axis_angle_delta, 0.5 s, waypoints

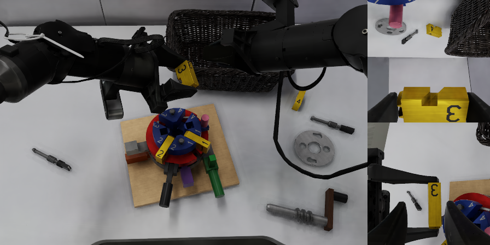R 351 -49 276, 37 73 -57, 24 -67 -70, 31. L 348 3 223, 25 -78 -58, 96 25 7, 52. Camera -9 9 698, 50 -1 -87, -1 -100 1

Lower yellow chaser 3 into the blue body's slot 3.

right position: 0.0 0.0 0.0; rotation: 0.93 0.01 -0.38 0.3; gripper: 3.0
left position: 0.1 0.1 0.9; rotation: -0.64 -0.65 -0.40 1.0; gripper: 1.1
